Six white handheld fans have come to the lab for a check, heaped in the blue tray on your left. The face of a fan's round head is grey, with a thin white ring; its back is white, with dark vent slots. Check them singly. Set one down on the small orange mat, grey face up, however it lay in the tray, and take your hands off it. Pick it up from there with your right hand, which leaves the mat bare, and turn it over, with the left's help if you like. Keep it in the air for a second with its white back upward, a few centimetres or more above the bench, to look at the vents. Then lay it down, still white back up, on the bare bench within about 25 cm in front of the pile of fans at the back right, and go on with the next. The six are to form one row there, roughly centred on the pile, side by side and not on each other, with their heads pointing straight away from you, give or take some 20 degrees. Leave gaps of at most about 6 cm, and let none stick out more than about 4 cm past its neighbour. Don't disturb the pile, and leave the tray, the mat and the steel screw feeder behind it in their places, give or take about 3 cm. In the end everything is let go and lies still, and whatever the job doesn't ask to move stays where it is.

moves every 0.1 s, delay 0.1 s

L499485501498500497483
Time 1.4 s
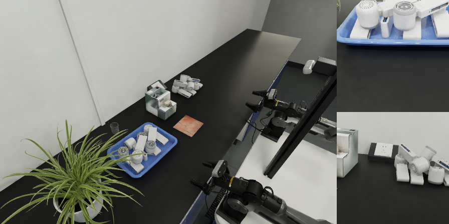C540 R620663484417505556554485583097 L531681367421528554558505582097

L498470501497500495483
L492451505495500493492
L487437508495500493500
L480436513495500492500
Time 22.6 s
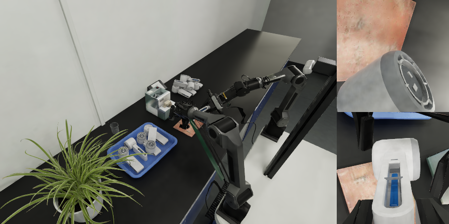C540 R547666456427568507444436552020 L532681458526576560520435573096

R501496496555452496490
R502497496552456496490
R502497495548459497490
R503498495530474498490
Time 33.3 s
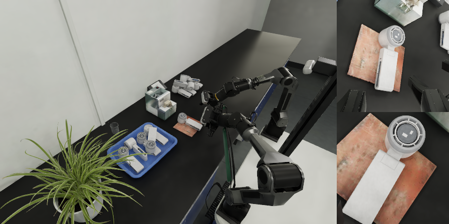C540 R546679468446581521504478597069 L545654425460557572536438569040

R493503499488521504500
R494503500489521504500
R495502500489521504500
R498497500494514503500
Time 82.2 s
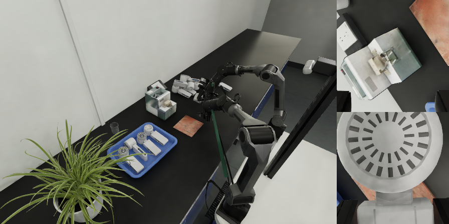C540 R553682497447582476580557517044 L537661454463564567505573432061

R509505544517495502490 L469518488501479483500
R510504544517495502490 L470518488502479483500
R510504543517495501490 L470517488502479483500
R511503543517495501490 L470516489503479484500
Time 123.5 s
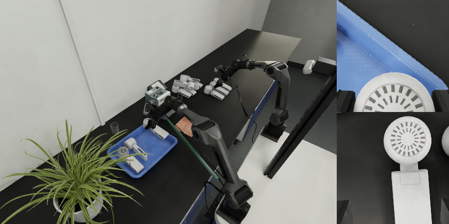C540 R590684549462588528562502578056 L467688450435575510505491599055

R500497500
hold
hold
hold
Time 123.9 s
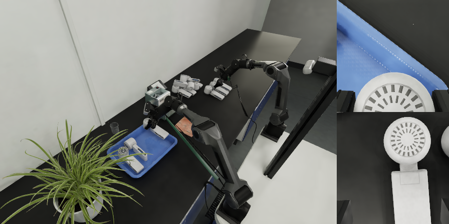C540 R590684549462588528562502578056 L467688450435575510505491599055

hold
R495498492500501500483 L510501499503500496490
R490496484500502500483 L521502499505499493490
R486495476499503500491 L532502498508498489490
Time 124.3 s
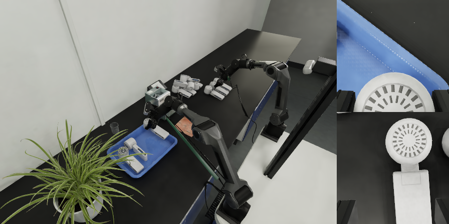C540 R588682547462588529562501578040 L469688448437577510505491599055

R485496472499504500500 L538503500510498487490
R485497469500504500500 L542504501512497485490
R485497467500505500500 L543506502512496485490
R485496467501505501500 L544509503512495483490
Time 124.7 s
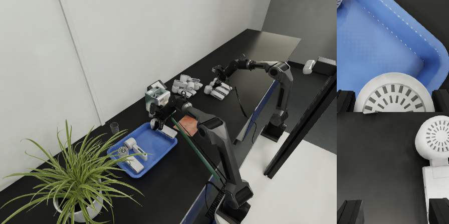C540 R582679534464588530566502575039 L483687447449585517498479598055

R485495468502505502500 L545511504512494482490
R486495469503504502500 L545512507512493480490
R487495469503504503500 L545512509512492479490
R488496468503503504500 L546511511512492478490
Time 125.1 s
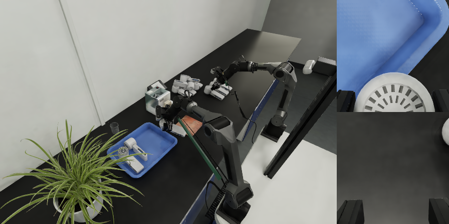C540 R578675524463587533569502572039 L495687447462590523488471595055

R488496468503503504500 L547511513512492477490
R489496468503503505500 L547509516512492476490
R489496468503503505500 L547508518511491475490
R490496468502502506500 L547507520511491475490
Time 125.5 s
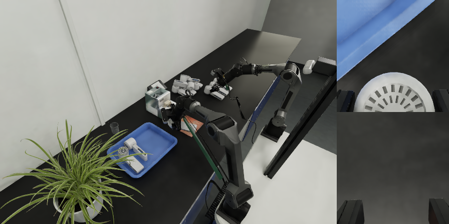C540 R573671510459584536572506569039 L509687452480593532474464589055

R490496468502502506500 L548506520510490474490
R491496467502501507500 L547505522509490473490
R492497467502501507500 L547504524509490472490
R493497467502500508500 L545502527508490472490
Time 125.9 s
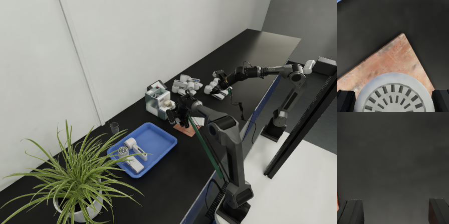C540 R571668499453580538574511567039 L520685457495592539460462584055

R493497467502500508500 L542501531508491472490
R494497467501499509500 L540503535507491472490
R494497467501498509500 L539505536506491472490
R495498466500498509500 L535505532504492474490
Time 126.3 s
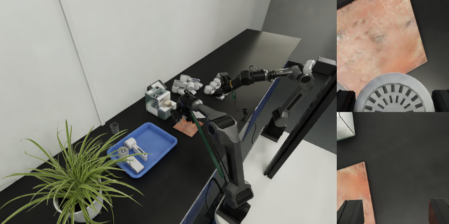C540 R570664485444574537572521566039 L529684466510588547447465577055

R496498466500497509500 L532504527503493476490
R497499466499497509500 L525503518502495481490
R498500469499496509500 L519503512502496485490
R497503479500497506500 L515503508501497488490
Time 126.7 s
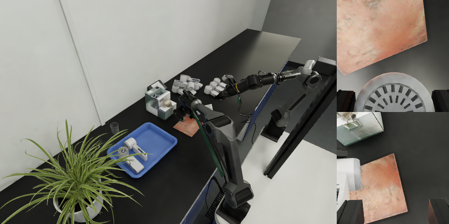C540 R570660473435568534568533565039 L534684471518585549441470575055

R497504483501497504500 L514503507501497489490
R497505485501496503500 L513503506501497489490
R498506485502496502500 L513503506501497489490
R497507487502496501500 L512502505501497491490
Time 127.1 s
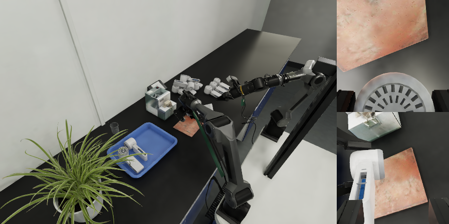C540 R571658466429564530564542564039 L535685472521584549439472574055

R497508491503497501500 L509501504501498493490
R497509493503497500500 L507500502501499495490
R497509494503497500500 L504500501500499497490
R496509493503496499500 L502501500
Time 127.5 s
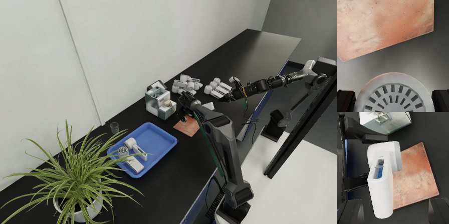C540 R571657463426562528562545564039 L537684473524583551436474573055

R496509493503496499500
R496510496504497499500
R496510499505497498500
R496511501505497497500
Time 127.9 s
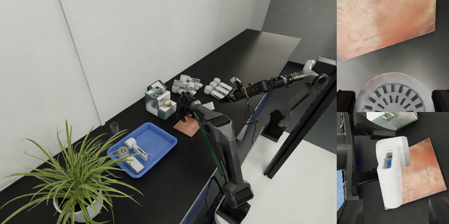C540 R572657460425560526561548563039 L537684473524583551436474572055

R495511501505497497500
R495511501506497497500
R495512502505498496500
R495511502504498497500
